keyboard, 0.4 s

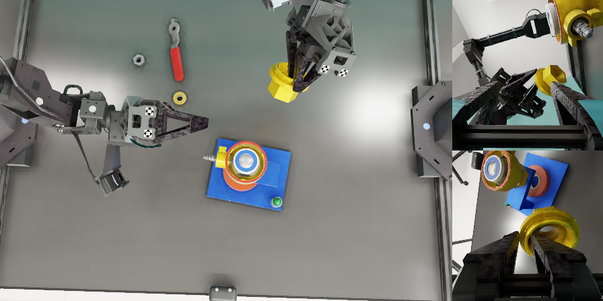R 119 608 220, -31 73 -61, -18 58 79, 14. L -32 603 150, 100 5 -7, -3 96 27, 59. Camera 811, 1 98 18, 100 -1 0

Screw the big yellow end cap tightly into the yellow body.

R> a25 r43 s25 k12 e5 j5 x14 L> d25 r26 w12 i12 q1 l1
